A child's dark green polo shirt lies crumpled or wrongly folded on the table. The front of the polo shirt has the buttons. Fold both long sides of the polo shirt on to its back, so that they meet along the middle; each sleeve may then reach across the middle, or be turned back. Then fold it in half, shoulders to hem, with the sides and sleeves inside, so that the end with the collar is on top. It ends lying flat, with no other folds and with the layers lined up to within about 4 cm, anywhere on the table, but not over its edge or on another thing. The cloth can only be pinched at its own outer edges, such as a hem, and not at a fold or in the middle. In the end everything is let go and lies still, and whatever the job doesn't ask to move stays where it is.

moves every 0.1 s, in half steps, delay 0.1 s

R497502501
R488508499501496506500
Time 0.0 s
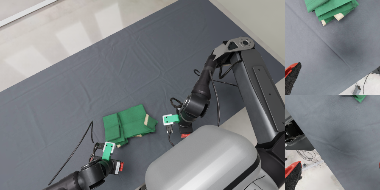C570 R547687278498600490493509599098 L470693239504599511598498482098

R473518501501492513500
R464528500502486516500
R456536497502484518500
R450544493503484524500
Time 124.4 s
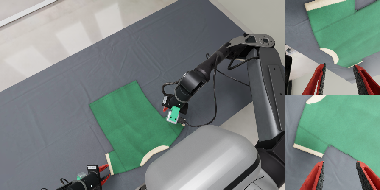C570 R533684292478595479407486533040 L468696231544584531482474595035

R494494501
R496496502500496500500
R495496504 L499498502
R495494504
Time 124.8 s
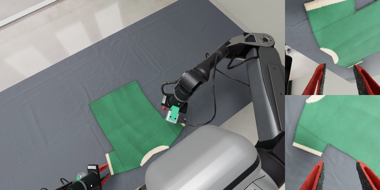C570 R533683293479595479406486532040 L468696231544584531482474595035

R496494502502498501500
R494494501
R494494501 L500498500
R494496501503496499500
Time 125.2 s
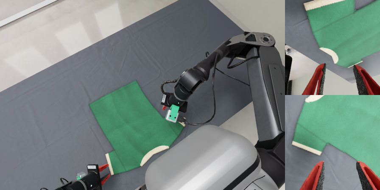C570 R532682294479596480406486531040 L468696231544584531482474595035

R496496502
R496498499
hold
hold
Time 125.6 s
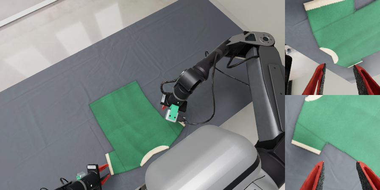C570 R532682294479596480406486530040 L468696232544584531482474595035

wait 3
L497502501499502502500
L496512499500508507500
L494526501503514514500
L493538500505522521500
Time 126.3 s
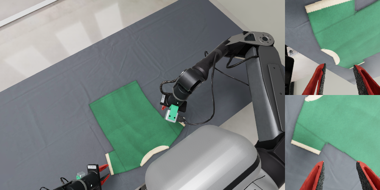C570 R532682294479596480406486529040 L467698231541586530488473595035

L493550500507528526500
L491556503506532531500
L490562508506536533500
L490562515510540536500
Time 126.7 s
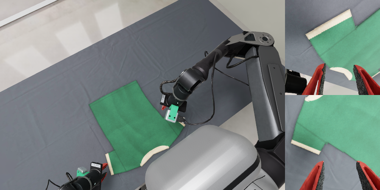C570 R532682294479596480406486529040 L464708232526593527516468594035

L491562520513540538500
L492558526512540539500
L496554531512538539500
L501546537516536540500
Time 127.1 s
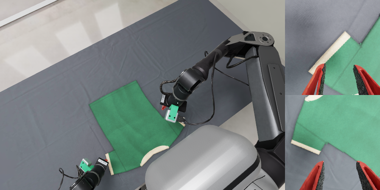C570 R532682294479596480406486529040 L459718236508595530546470584035

L508538539518534538500
L512530539517530536500
L515522542516526533500
L516516540516522533500
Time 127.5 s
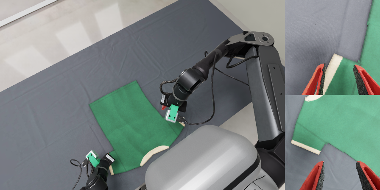C570 R532682294479596480406486529040 L458723245489590542571478567035

L519508537516518530500
L523504530513514523500
L519502525513510521500
L515500520510506517500
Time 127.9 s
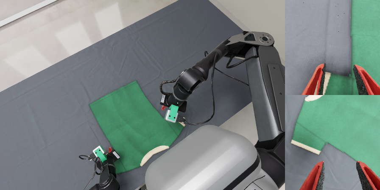C570 R532682294479596480406486529040 L460724252474580555582488556035

L515500513507504512500
L512500508506504506500
L508502503
hold
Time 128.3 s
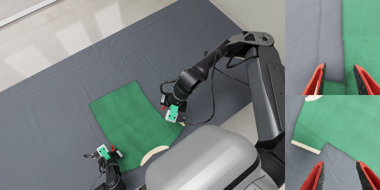C570 R532682294479596480406486529040 L461723254471576558584491554035

hold
hold
hold
hold
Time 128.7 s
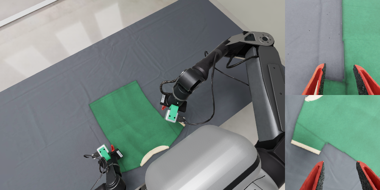C570 R532682294479596480406486529040 L461724254471576558584491554035

hold
R498500503
R492504509500498500500
R482508517502494501500
R473512523503490499500
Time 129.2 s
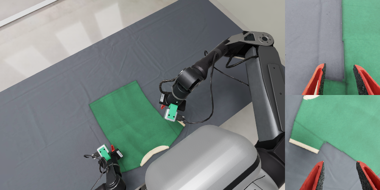C570 R530682296479596481405484527040 L461724254471576558584491554035

R464518531503486499500
R458524534503484499500
R454530539504484498500
R452534542504480498500
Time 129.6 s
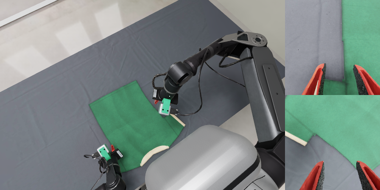C570 R522686304481597483403483515040 L461724254471576558584491554035

R448540545504478498500
R449544547504476498500
R450550546502474497500
R454552546502476497500
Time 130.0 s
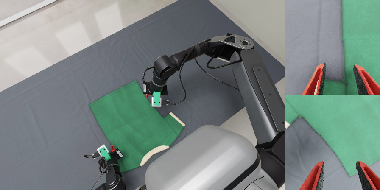C570 R513692314484597484401483498040 L461724254471576558584491554035

R458556541503476495500
R462558539502474494500
R467558535501472496500
R472558531499474494500
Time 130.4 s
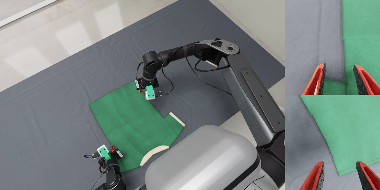C570 R505703326490598484404486476040 L461724254471576558584491554035

R477558528499476494500
R481556521499476494500
R486552517499476494500
R489548512496480495500
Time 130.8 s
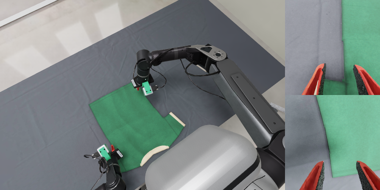C570 R502713333497598483410490458040 L461724254471576558584491554035

R493544510496482495500
R497538505498486496500
R497532501498488496500
R498524499497490498500
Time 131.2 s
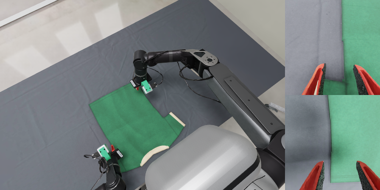C570 R501719336501598482414491449040 L461724254471576558584491554035

R499516497
R499508497
R499506497
R499504497
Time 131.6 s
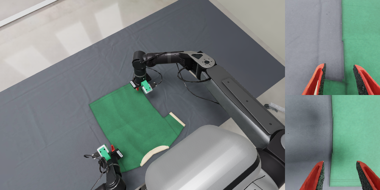C570 R501721336502598481416491446040 L461724254471576558584491554035

R501504496
R501504496
R502502497
hold
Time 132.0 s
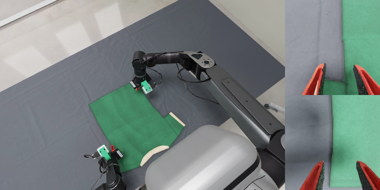C570 R501721336502598481416491446040 L461724254471576558584491554035

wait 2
R500502500500500500492 L499500502
R500502500501500498492 L499500504
R501502498501500498495 L500500507
R501502498 L501500506
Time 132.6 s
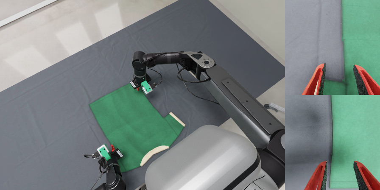C570 R501722336502598481416492447033 L461724254471576558584491554035

R502504501 L500500507
R502504501 L498500506
L498500506
R502502501 L498500506
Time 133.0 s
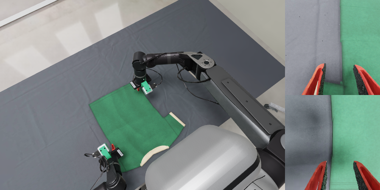C570 R501722336502598481416492447033 L462724255471576558584491554035

R500502500 L500500507
R502504501 L500500507
R503504499 L501502506
R501504498 L498502506
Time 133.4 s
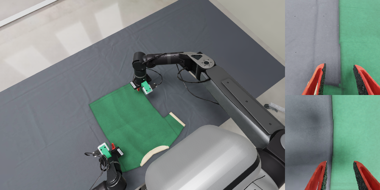C570 R501722336503598481416492447033 L462724256471576558584491554035

L498500506
R500502500 L500500507
R502502501 L500500507
R503504499 L500500507
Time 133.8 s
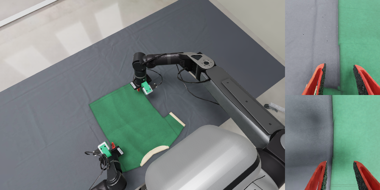C570 R502723335503598481416492447033 L462725257471576558584491554035

L500500507
L500500507
R502502501 L501500506
R502504501 L499500504
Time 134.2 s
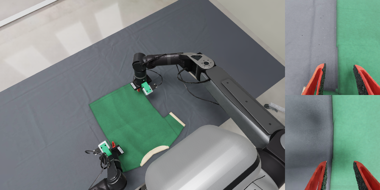C570 R502723335503598481416492446033 L462725258471576558584491553035

R503504499 L498500506
R503504499 L500500507
L500500507
R502504501 L500500507
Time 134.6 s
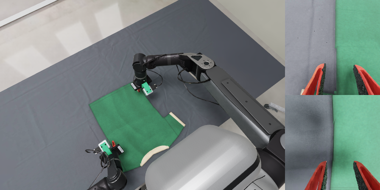C570 R502724335503598481416492446033 L462725259471576558584491553035

L498500506
L500500507
R502504501 L500500507
L500500507
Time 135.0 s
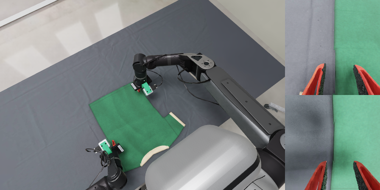C570 R502724335503598481416492446033 L462725260471576558584492553035

R503504499 L500500507
L500500507
R503502499 L500500507
R501502498 L498500506
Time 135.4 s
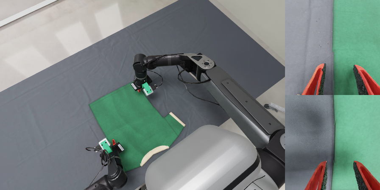C570 R502725335503598481416492446033 L462725262471576558584492553035

R501504498 L501502503
R500506500 L499504502
R498506499 L500504500
R498506499 L500504500
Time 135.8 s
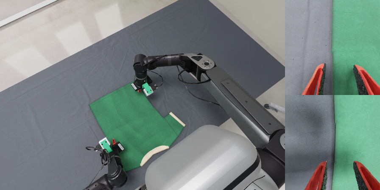C570 R503725335503598481416492446033 L462726262471576558584491553035

R498506499 L500506500
R498506499 L500506500
R498506499 L500506500
R498508499 L500506500
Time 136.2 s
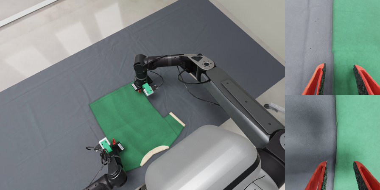C570 R503726335503598481416492447033 L462727262471576558584492553035

R497508498 L500506500
R498506496 L500506500
R496506495 L500506500
R495506497 L501506498
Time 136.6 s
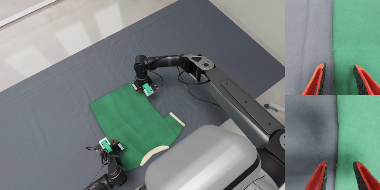C570 R503728335503598481416492447033 L462728262471576558584491553035

R497506498 L501506498
R498506496 L500506500
R498506496 L500506500
R496506495 L500506500
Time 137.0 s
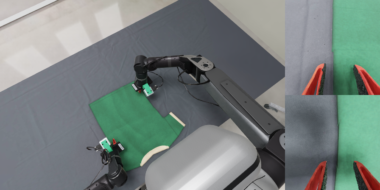C570 R503729335503598481416492447033 L462729262471576558584491553035

R497506498 L500506500
R497506498 L500506500
R497506498 L500506500
R495508497 L500508500
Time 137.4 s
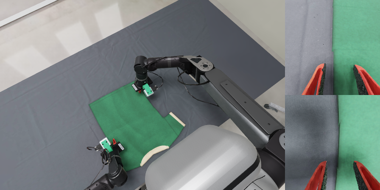C570 R503729335503598481416492447033 L462730262471576558584491553035

R495508497 L500506500
R496506495 L501506498
R498506496 L501506498
R498506496 L500506500
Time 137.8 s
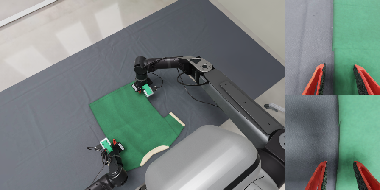C570 R503731335503598481416492447033 L462731262471576558584491553035

R497506498 L500506500
R495506497 L500508500
R495506497 L501510498
R496506495 L499510497
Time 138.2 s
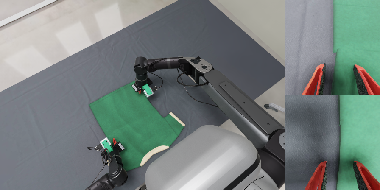C570 R503732335503598481416492447033 L462731263471575559584491553035

R500500500 L500500500500500500500
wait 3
R498496499 L500496500
R498492499 L500492500
R498492499500500500468 L501494498500500500464
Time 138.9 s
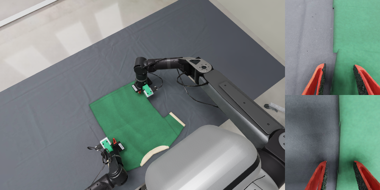C570 R503732335503598481416492446033 L462731263471575559584491553035

R498496499500500500468 L500496500500500500464
R500498500500502500482 L498498499500500500478
R500498500500502500489 L499498502500500500488
R500498500500500500489 L497498501500500500488
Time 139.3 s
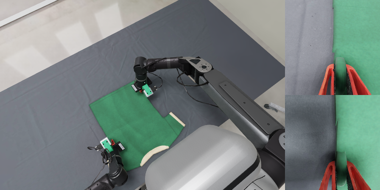C570 R503731335503598481416492447012 L462731263471575559584491553012

R502498501500500500489 L497498501500500500488
R502484501 L498482499
R502468501 L500466500
R502474501 L498474503
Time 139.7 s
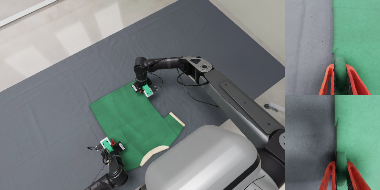C570 R503730334503598481416492447012 L463729263471576559584491553012

R498484506 L494490501
R501494503 L494500498
L497500498
hold
